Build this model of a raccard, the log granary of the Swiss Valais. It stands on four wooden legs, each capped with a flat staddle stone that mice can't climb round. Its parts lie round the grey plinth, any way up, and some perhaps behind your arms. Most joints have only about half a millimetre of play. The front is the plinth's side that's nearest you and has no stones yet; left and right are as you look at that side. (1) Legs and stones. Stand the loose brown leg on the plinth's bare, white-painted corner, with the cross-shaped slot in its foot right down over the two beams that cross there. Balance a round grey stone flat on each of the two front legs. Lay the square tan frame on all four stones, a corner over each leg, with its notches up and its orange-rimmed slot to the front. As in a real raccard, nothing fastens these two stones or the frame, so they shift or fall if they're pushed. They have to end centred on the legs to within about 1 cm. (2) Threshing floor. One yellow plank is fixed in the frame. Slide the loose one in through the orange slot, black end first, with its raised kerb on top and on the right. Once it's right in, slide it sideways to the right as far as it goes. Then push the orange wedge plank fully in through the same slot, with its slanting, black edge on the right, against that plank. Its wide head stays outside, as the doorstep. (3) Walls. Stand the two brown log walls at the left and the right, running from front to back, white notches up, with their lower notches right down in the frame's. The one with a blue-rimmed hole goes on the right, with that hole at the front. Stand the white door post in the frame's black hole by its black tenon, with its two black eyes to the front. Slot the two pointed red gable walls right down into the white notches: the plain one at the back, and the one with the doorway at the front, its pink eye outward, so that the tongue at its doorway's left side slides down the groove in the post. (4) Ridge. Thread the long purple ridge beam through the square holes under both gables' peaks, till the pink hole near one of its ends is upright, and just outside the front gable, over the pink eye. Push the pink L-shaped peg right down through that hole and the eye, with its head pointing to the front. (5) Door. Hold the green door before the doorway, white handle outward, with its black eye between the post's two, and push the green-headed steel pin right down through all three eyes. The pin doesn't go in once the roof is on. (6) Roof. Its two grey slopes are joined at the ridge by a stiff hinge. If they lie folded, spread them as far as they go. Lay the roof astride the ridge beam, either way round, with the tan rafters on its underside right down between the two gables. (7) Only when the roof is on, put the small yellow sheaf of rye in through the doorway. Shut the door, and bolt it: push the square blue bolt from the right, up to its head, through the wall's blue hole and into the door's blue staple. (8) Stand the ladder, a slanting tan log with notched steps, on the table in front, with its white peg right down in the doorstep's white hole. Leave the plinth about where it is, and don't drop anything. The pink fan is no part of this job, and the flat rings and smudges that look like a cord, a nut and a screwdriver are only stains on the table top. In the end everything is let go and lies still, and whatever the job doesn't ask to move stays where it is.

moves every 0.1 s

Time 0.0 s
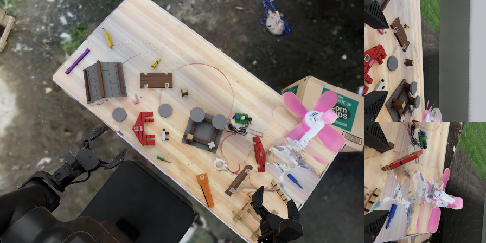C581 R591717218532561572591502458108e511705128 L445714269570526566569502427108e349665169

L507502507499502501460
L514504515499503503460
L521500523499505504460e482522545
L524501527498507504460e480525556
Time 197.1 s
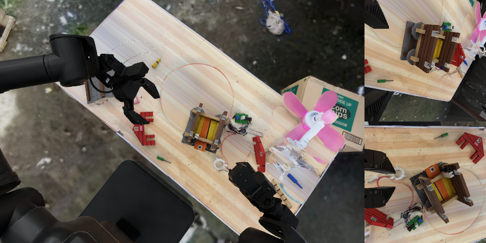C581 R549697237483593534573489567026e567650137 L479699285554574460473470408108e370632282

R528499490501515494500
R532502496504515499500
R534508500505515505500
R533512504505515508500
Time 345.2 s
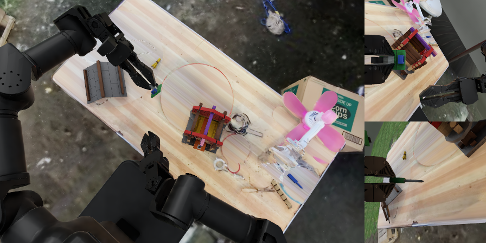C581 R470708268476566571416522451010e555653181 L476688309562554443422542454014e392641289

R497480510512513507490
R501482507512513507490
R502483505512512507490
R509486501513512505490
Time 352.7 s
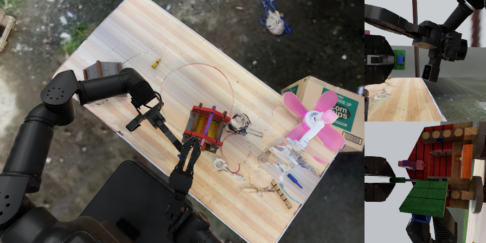C581 R514689263531479593406503533010e552681141 L502715254565500424501600500014e409665283

L500500503
hold
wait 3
L501499501
L502499501501501501490
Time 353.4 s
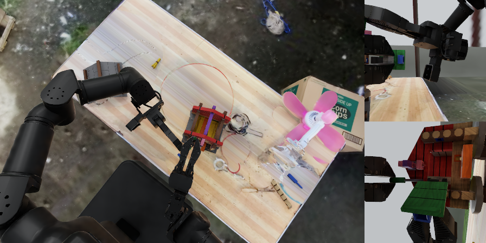C581 R514689263531479593406503533010e552681141 L503714255565500424500600500014e409665283

L502499501
L503500503
L502501505
L502500504
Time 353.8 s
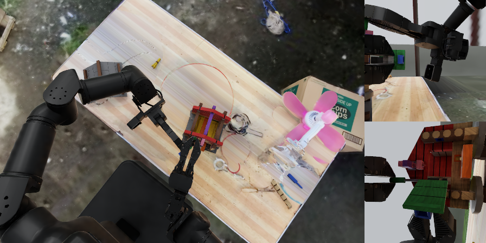C581 R514689263531479593406503533010e552681141 L504714256564501423500600501014e411664283

L501500503
hold
hold
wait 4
L500500501
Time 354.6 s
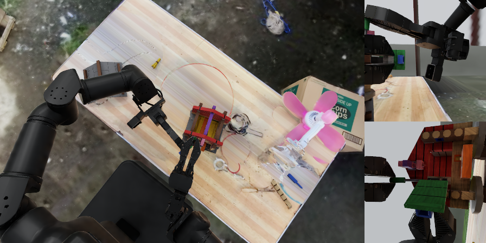C581 R514689263531479593406503533010e552681141 L504714256564501424500600501014e412664283

L501500502
L501500503
L501500503
L501500503
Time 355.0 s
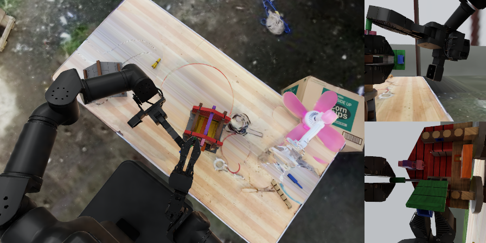C581 R514689263531479593406503533010e552681141 L504714257564501424500600501014e413664283

L501500502
hold
hold
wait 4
L501500502
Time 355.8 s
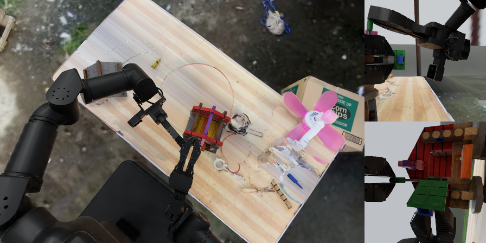C581 R514689263531479593406503533010e552681141 L504714258564501424500600501014e414664283

L502500505
L502500505
L501500505
L501500503
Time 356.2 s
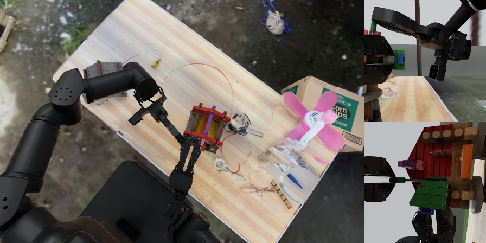C581 R514689263531479593406503533010e552681141 L505714260564501424500600501014e416664283

hold
hold
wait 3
R500500500499500501490
R500501501498500502490
